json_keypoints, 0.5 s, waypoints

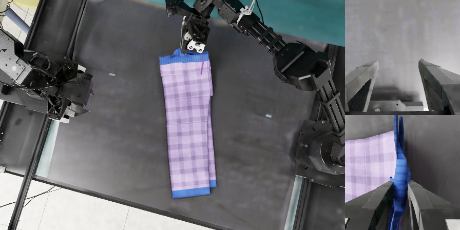R 198 57 99, -57 27 -78, 82 27 -50, 11. L -50 276 183, 0 -42 -91, -100 2 -1, 43. Camera -161 1 1061, 15 4 -99, 25 -97 0
{"right": {"points": [266.1, 24.6, 192.1, 185.4, 53.1, 106.7, 210.4, 61.5, 91.3]}, "left": {"points": [-49.7, 327.1, 291.9, -81.3, 276.9, 183.0, -18.4, 275.9, 183.4]}}

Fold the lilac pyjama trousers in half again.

{"right": {"points": [270.5, 20.2, 194.7, 194.1, 49.5, 106.3, 210.5, 54.9, 96.2]}, "left": {"points": [-49.6, 327.2, 291.7, -81.0, 277.0, 182.7, -18.4, 276.1, 183.0]}}
